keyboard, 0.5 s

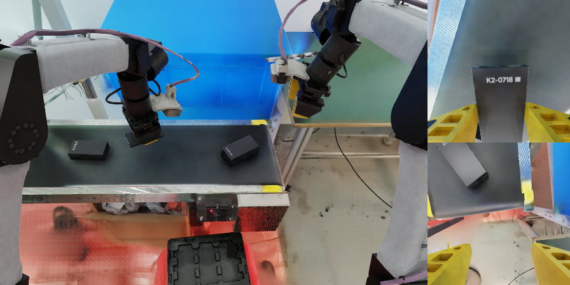R 210 445 482, -31 95 1, 7 2 100, 59. L -163 518 443, -4 100 3, 52 5 -85, 43. Camera 577, 2 78 62, 100 -3 0

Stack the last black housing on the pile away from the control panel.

R> x1 L> a4 r1 w1 i1 q44 l3 x11
